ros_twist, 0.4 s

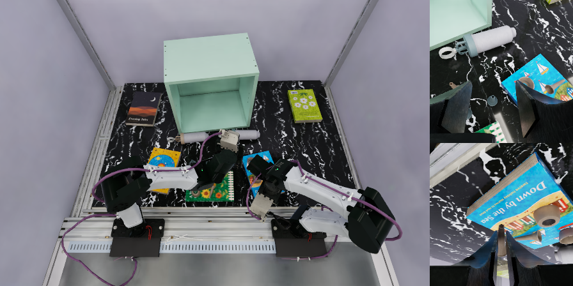R 151 -216 68, 7 -4 -100, 51 86 0, 9. L 278 -68 135, 86 -41 -31, -40 -91 10, 56. Camera -170 -14 957, 51 3 -86, 1 -100 -2

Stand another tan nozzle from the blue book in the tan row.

right_twist: {linear: {x: 0.067, y: 0.050, z: 0.097}, angular: {x: 0.43, y: 0.25, z: -0.32}}
right_gripper: {position: 0.002}
left_twist: {linear: {x: -0.032, y: 0.042, z: 0.001}, angular: {x: 0.03, y: 0.49, z: 0.27}}
left_gripper: {position: 0.056}
